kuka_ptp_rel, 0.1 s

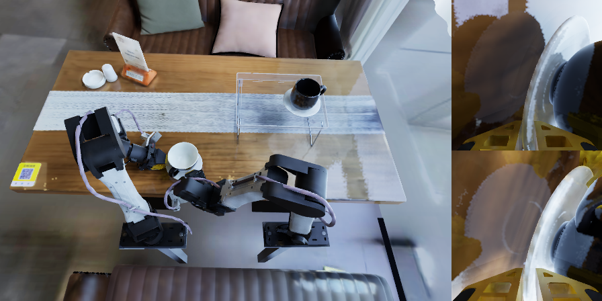R joints 75 101 42 7 34 -57, 187 115 37, 67 36 -65, 56 32 76, 7. L joints 24 114 59 -68 46 39, 242 209 34, -6 -81 -59, 3 -59 81, 6. Camera -152 22 873, 47 -3 -88, -1 -100 2

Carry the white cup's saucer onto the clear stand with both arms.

R: PTP_REL {A1 -1.61, A2 -2.84, A3 0.34, A4 -2.35, A5 -1.39, A6 -1.79}
R: GRIP(0.0)
L: PTP_REL {A1 -1.50, A2 -1.30, A3 1.75, A4 -1.50, A5 0.69, A6 -2.19}
L: GRIP(0.0)
